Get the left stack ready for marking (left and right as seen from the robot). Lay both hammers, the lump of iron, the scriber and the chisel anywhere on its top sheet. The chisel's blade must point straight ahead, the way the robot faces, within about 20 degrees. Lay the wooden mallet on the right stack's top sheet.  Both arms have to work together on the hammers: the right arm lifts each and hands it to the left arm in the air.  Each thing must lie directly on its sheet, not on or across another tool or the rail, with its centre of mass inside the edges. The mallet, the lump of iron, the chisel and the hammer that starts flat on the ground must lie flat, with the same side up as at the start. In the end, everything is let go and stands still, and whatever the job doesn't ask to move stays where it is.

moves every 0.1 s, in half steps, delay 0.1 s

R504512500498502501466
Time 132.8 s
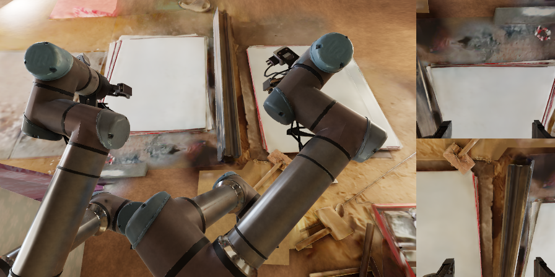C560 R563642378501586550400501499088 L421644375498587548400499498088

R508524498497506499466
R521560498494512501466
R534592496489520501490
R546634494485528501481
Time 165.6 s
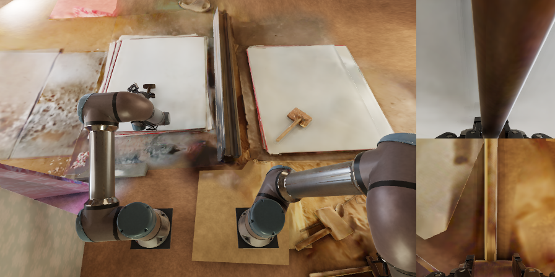C560 R666758246484599500487498599046 L397771494499561579400500499023

L498500501500500500523
L499502498500500500506
hold
hold
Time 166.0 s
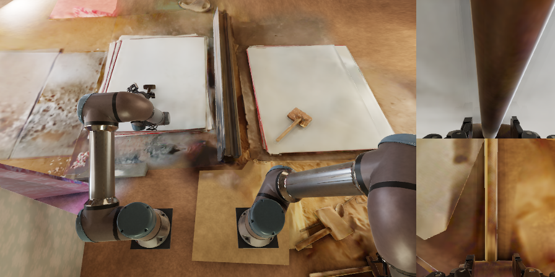C560 R666758246484599500488498599046 L396771494499561579400500499046

R490512498 L501490497
R481524498 L500476496
R478544496 L504438487
R476562497 L508400480500504500500
R482562496 L527362461500510500500
R487560498 L543336444500518500500
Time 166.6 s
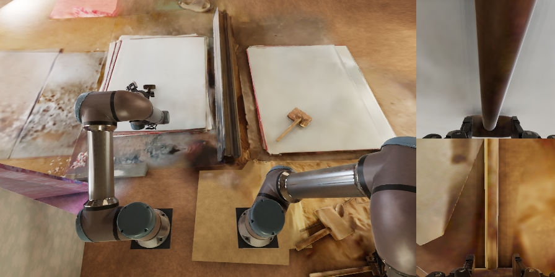C560 R664763246484599500488498599046 L397765493499561579400500499046

R493544499500500500480 L569332424500530500500
R496528500500500500480 L591336406500538500500
R497516499500500500474 L601362400500542500500
R497510499500500500475 L605384398500544500500
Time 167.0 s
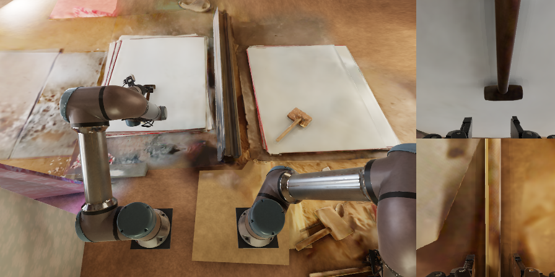C560 R663768246484599500488498599038 L404746485508561579400500510046

R497506499500500500483 L589416415500538500500
R497502499500500500489 L571440434500530500500
R497500499500500500480 L549462455500520500500
R498500501500500500480 L529478474500512500500
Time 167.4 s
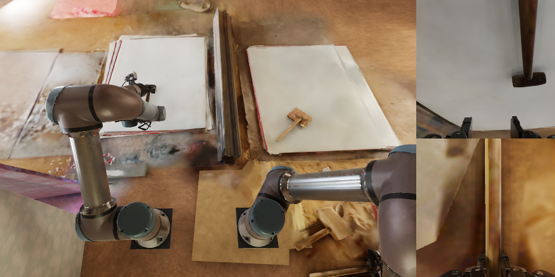C560 R663769246484599500488498599018 L415734473521561576404500527046

R500486500500500500482 L517488485500506500500
R500472500500500500482 L510492493
R500430500500500500482 L505494497
R502388499 L504496498
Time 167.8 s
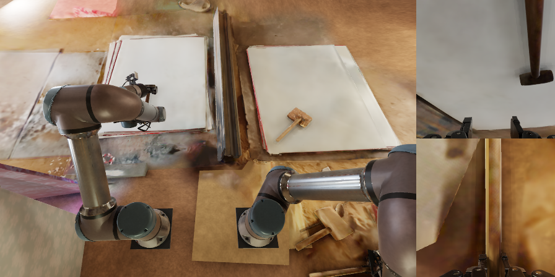C560 R663768246484599500488498599018 L417733472523561576404500529046

R502356499 L502496499
R502334499
R502352499
R502374499
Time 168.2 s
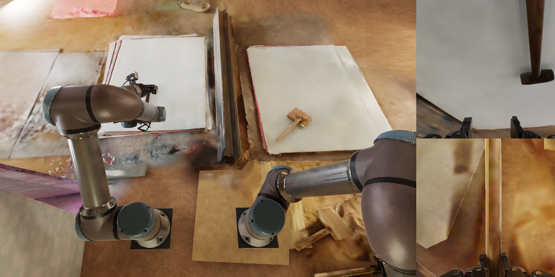C560 R663753246484599500488498599018 L417733472523561576404500529046

R500414500
R500446500
R500468500
R502482499
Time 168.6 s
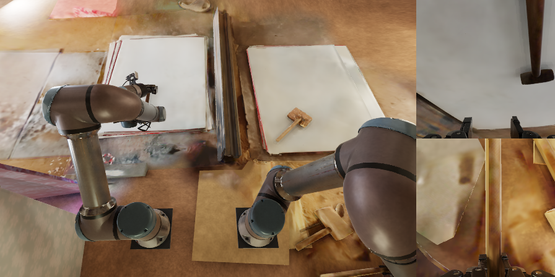C560 R663742246484599500488498599018 L417733472523561576404500529046

R502488499
R502494499
hold
hold
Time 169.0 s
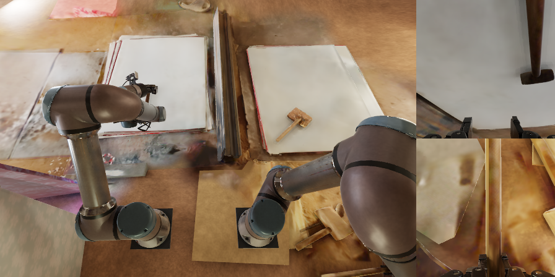C560 R663740246484599500488498599018 L417733472523561576404500529046

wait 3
R501488502
R499474503
R493446531
R488420556500502500490
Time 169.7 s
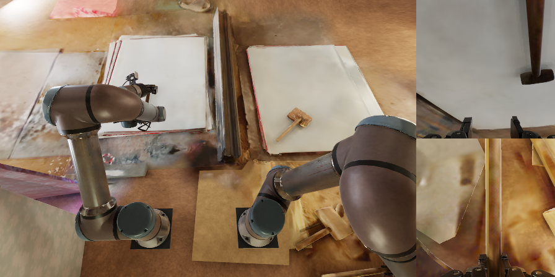C560 R663739246484599500488499599018 L417733472523561576404500529046

R476410605498504501490
R466410648498506501490
R455422683500508500490
R448438707500508500490
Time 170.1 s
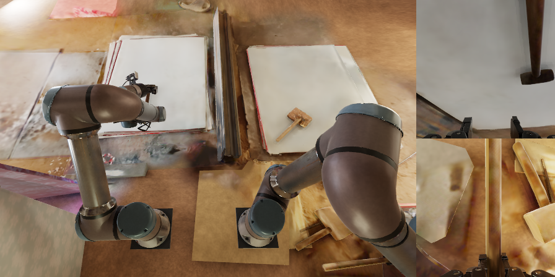C560 R661729256484599499489499599018 L417733472523561576404500529046

R443452721500508500490 L512496492500504500504
R443464728500508500490 L522494482500508500500
R440474732500508500490 L551486455500520500500
R439482734500508500490 L579474432500532500500
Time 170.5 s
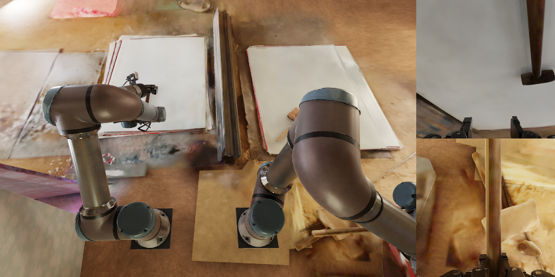C560 R655722282484599499492499600018 L418733471524561575405500530047

R431486732498510501490 L612464403502544499500
R423490729498510501490 L637458382502554499500
R405492721498510501490 L654454366502560499500
R391492715498510501490 L665452358502564499500
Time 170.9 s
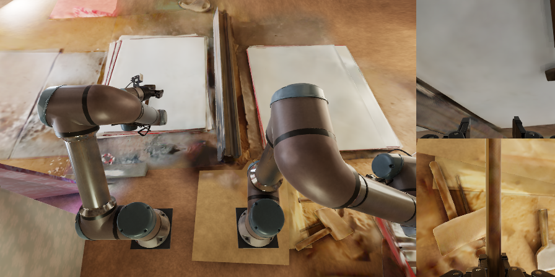C560 R647720314485599499497500600018 L432729459538561570412500548050

R371494702499510498490 L669450352502566499500
R356494692499510498490 L670448351502566499500
R337496677499510498490 L669448349502566499500
R327496666499510498490 L669448347500566500500
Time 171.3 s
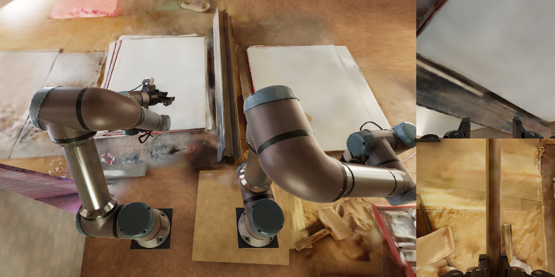C560 R634720335485599499500501600018 L450723444554560559426500567050

R313496651500510500490 L669448347500566500500
R302496639498510501490 L670450346500568500500
R292498624498508501490 L670450346501568497500
R286498613498508501490 L668450345501568497500
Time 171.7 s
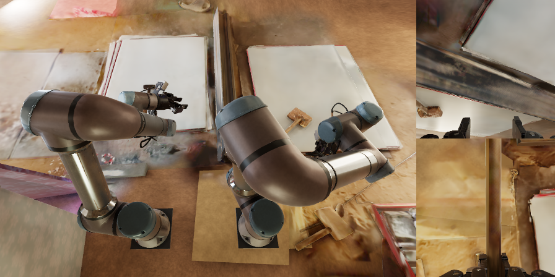C560 R609719356486599499505501600018 L473717424569560540450500587050

R280498601498508501490 L668450345501568497500
R276498589500508500490 L668448345499566498500
R271500580500510500490 L668448345500566500500
R268500571500510500490 L665448345500566500500
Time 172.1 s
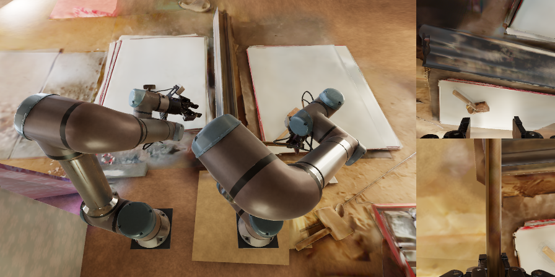C560 R586719368486599499507502600018 L491711408578559522473500596050

R281500560498508501490 L654452355500562500500
R295500548498508501490 L645456362499560498500
R336500536 L614466389499548498500
R371500524 L588472414499538498500
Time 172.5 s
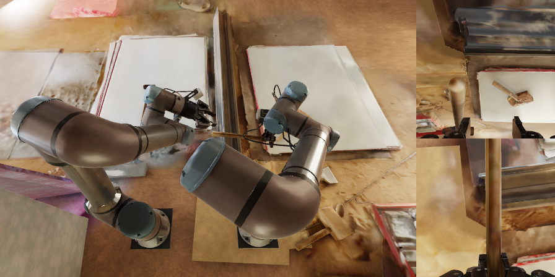C560 R558718376486599500511502599018 L512705389580559498502500600050

R415502515 L559480445501524497500
R450502508 L534486466502514499500
R473502505 L519492481502508499500
R488502502 L509494491
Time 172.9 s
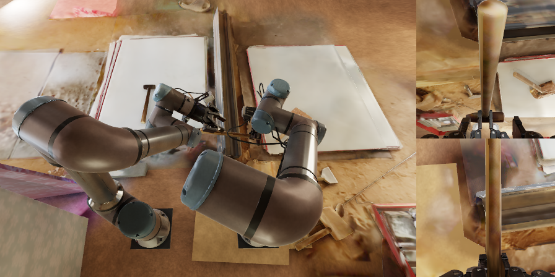C560 R548719378486599500512502599018 L519703382580559491511500599050

R494502501 L504496495
R496500500 L503496496
L501498497
hold
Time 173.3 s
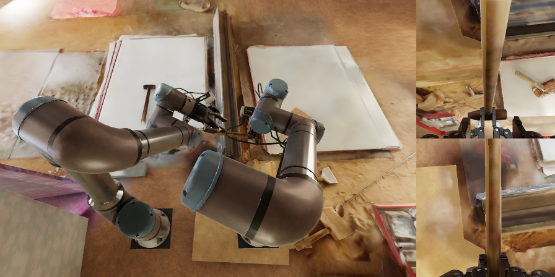C560 R547719378486599499512502599018 L519703382580559490512500599050

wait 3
L511508499
L520516499
L549536495
L576558490
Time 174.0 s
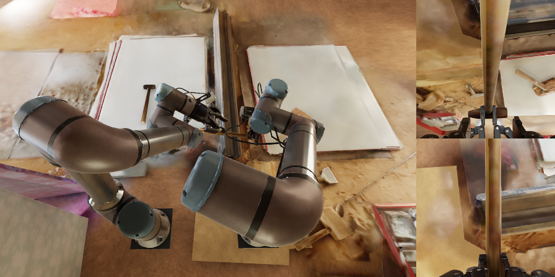C560 R547719378485599499512503599018 L520703382580559490513499599050

L597574488
L610584486
L599574487
L584564488
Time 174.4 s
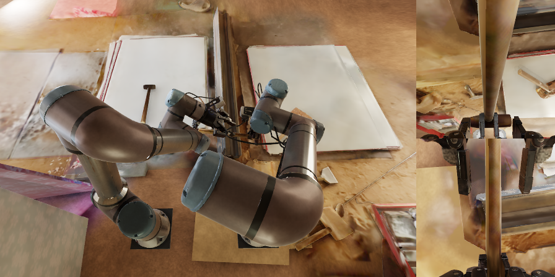C560 R547719378485599499512503599018 L531711380580559490513500599050

L563548492
L549536495
L532524497500498500478
L520516499500498500478
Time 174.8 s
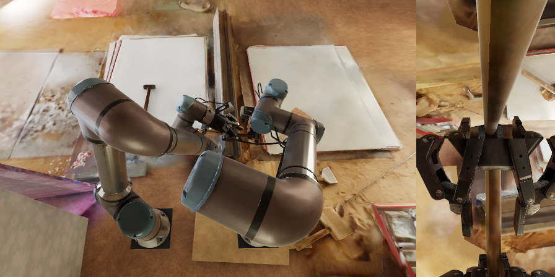C560 R547719378485599499512503599018 L539717379580559490513500599050

L512510501500500500472
L505508502500500500472
L504504503500500500474
L503502501500500500488
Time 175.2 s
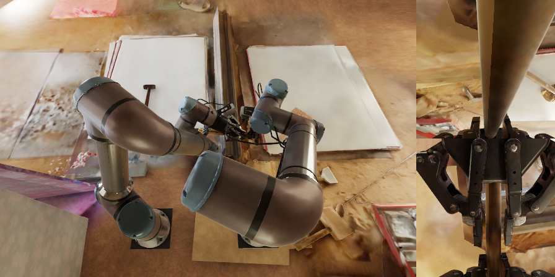C560 R547719378485599499512502599018 L541718379580559490512500599026

L503502501500500500476
L503500501500500500479
L501500502500500500481
L500500500500500500481
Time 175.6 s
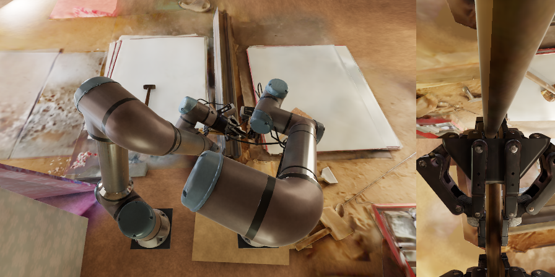C560 R547719378486599499512502599018 L541718379580559490513500599019

L500500500500500500481
hold
R499500498500500500524
R499500498500500500524
R500500500500500500524
R500500500500500500524
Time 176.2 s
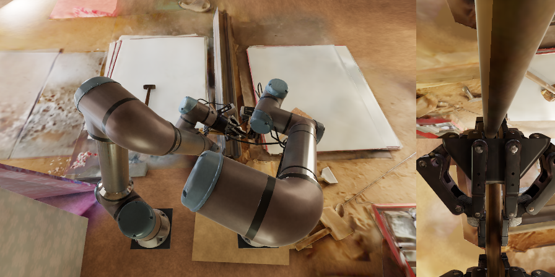C560 R547718378486599500512502599027 L541719379580559490513500599019

R502488499500500500515
R504474500
R526442498
R546414498499500498500
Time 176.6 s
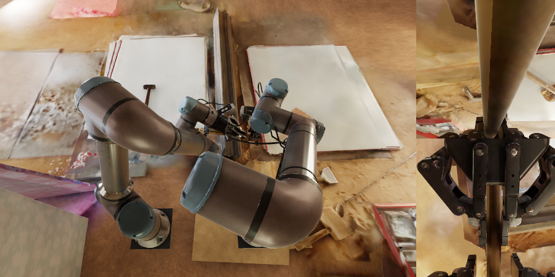C560 R547717378486599499512502599042 L541719379580559490513500599019

R593414492498498496500 L488500508500496500490
R633420487495498496500 L476502515500492500490
R675454481495496496500 L442504537500484500490
R703484478495496494500 L412506557500474500490
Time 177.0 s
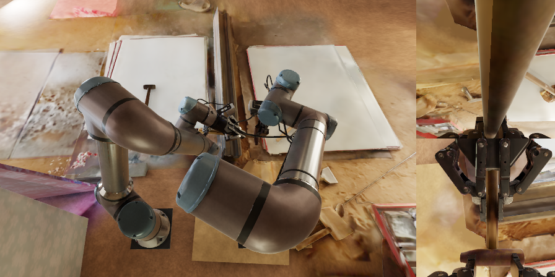C560 R557708378486599499512503599042 L540719380580559491511500599019

R718516468495496494540 L375508581501464502490
R724538458493494495540 L346510598501456502490
R723552438493494495540 L327512610501450502490
R719560422493494495540 L315512616500448500490
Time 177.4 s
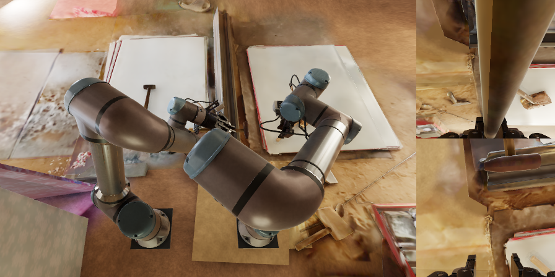C560 R582708374489599496510505599049 L527720389581559502498500600019

R710564400492494493527 L308514620500446500490
R700566382494494492513 L305516619500446500490
R688568362494496492500 L303520620498446501490
R676570348494496492500 L301522621498444501490
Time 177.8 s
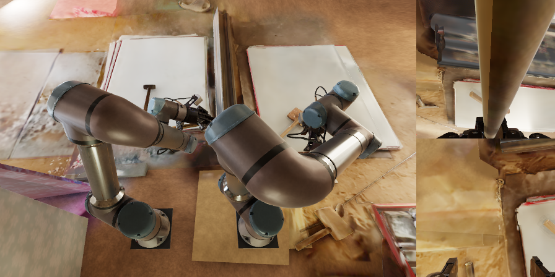C560 R610716362492599493508508599083 L502722405577559522473500596019

R664570334492496493500 L301522621498444501490
R655570325493496495500 L302522623500444500490
R648574320493494495500 L302524623500444500490
R641578316493494495500 L302524623500444500490
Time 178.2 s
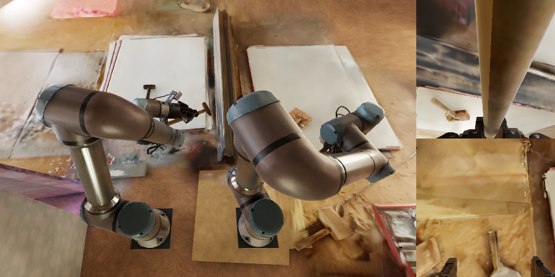C560 R628723345495599491507510599083 L481724418571560537454500589019

R632592321493494495500 L302526623500446500490
R627606324495496494500 L302528623500446500490
R613630340495496494500 L301530621500446500490
R601648355495496494500 L301532621500444500490
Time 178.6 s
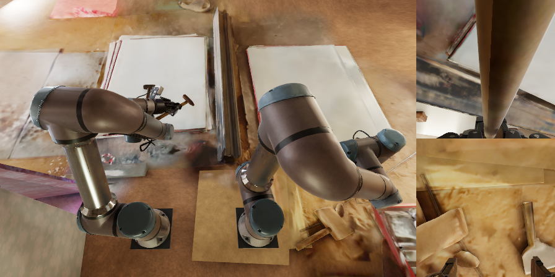C560 R645734324497599488505512599083 L457727433561560552435500576019

R577660388495498496500 L301536621500444500490
R557668414 L301538621500444500490
R534644444 L303542620500446500490
R518618466 L303546620500446500490
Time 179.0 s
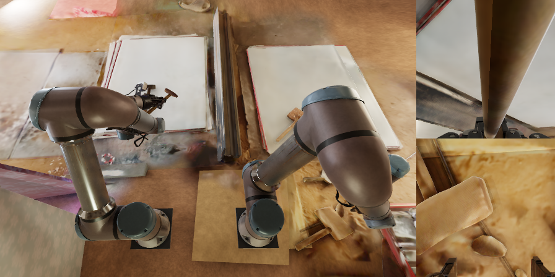C560 R656755309500599486504514599083 L431732449545560566418500557019

R509578482 L304550617500446500490
R503548489 L304554617500446500490
R502526495 L306562617500446500490
R500514496 L306568617500446500490
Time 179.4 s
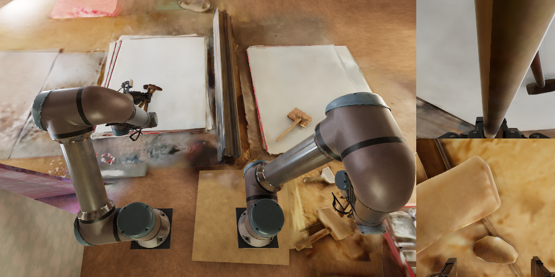C560 R657763307500599486504514599083 L411737462532560573408500540019

R501506497 L311578614500448500490
R499504498 L314588610500448500490
L331598599500454500490
L347604588500458500490
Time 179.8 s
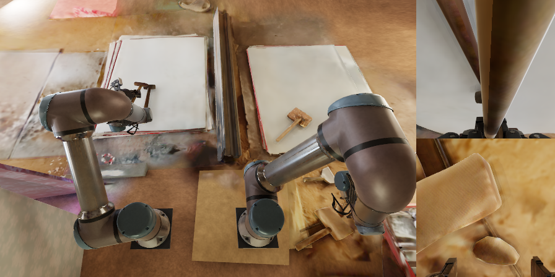C560 R657764306500599486504514599083 L388746476515560578402500519019

L375612572500466500490
L398618560500472500490
L427608542500480500490
L451598528500486500490
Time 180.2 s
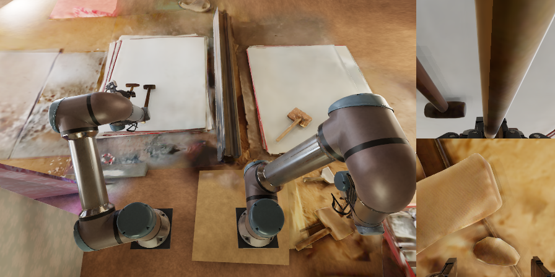C560 R657765306500599486504514599083 L372759486503561579400500503019

L470578516500492500490
L484564508
L490544503
L494528501
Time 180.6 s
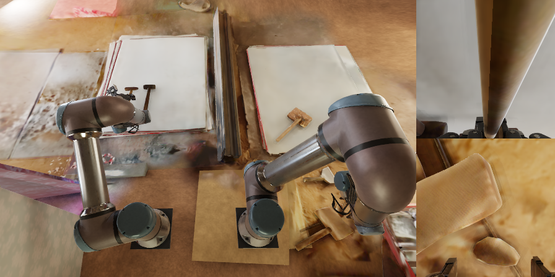C560 R657765306500599486504514599083 L368770488499561579400500499019

L496516500500498500524
L498506501500498500523
L498502501500498500523
L500498500500500500523
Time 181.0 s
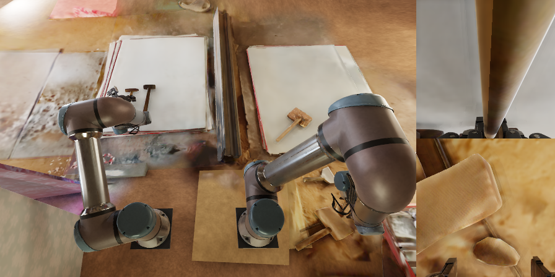C560 R657765306500599486504514599083 L367772488499561579400500499020

L500498500500500500522
L502498499500500500505
hold
hold
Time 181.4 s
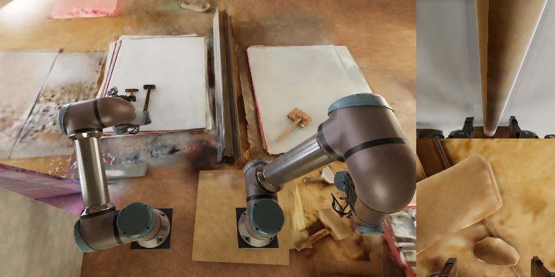C560 R657765306500599486504514599083 L367772488499561579400500498042

R502514499 L501488497
R502530499500504500500 L501476497
R502548499 L499440489
R501564497500506500500 L500410482497500499500
R499562498 L496370466491500500500
R499558498 L494342449487500500500
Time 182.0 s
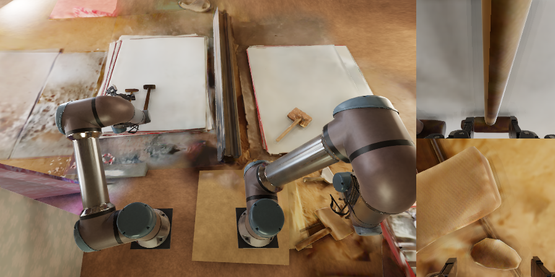C560 R658769306500599486505514599083 L367766487499561579400500498042

R499542498500502500490 L488324430479500499500
R499530498500502500490 L485316415473500500500
R497518499500500500484 L481320399466500500500
R497512499500500500484 L480324388462500500500
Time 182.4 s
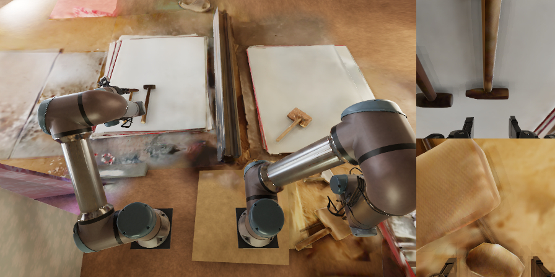C560 R658774306500599486506514599078 L366746480499567574400500498042

R497506499500500500487 L480344387462500500500
R498504501500500500488 L481362390462500500500
R499502498500500500460 L484394409469500500500
R499502498500500500460 L487420428475500499500
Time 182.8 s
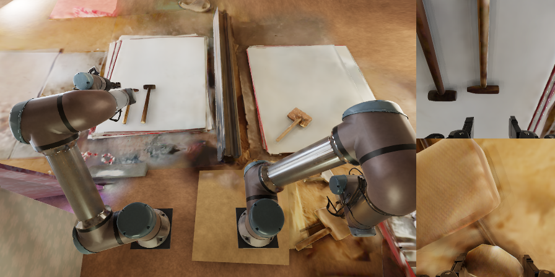C560 R657775306500599486506514599067 L364727468499578563400500498042

R499488498500500500460 L491448453484500499500
R499474498 L494470471491500500500
R499432498 L496484484
R500392500 L496492493
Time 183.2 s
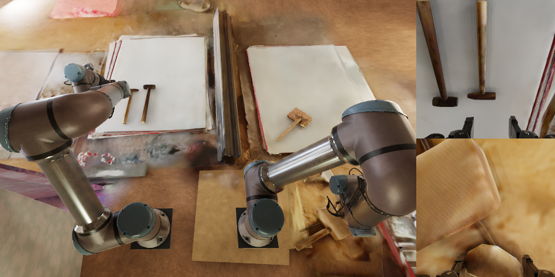C560 R657774306500599486506514599066 L363719461499583556400500498042

R500358500 L497496495
R503336501 L498498496
R500354500
R500378500
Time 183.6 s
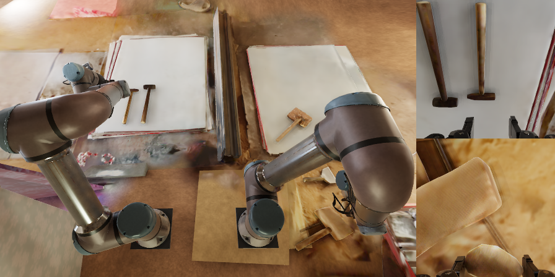C560 R657760306500599486506514599066 L363718460499583556400500498042

R500418500
R500450500
R500472500
R503484501
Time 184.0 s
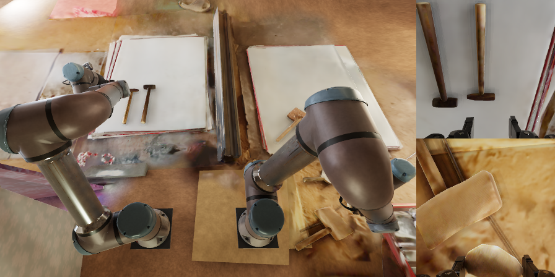C560 R657748306500599486506514599066 L362718460499583556400500498042

R503490501
R503494501
hold
hold
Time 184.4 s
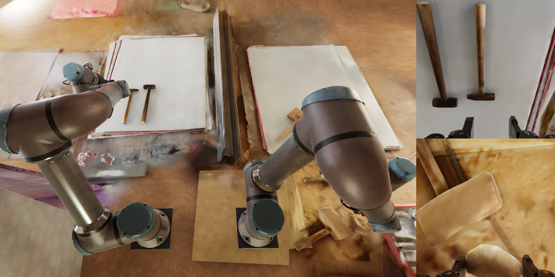C560 R657747306500599486506514599066 L362718460499583556400500498042

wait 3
R489500510500498500490
R482496521500494500490
R452488552500486500490
R430478577500478500490
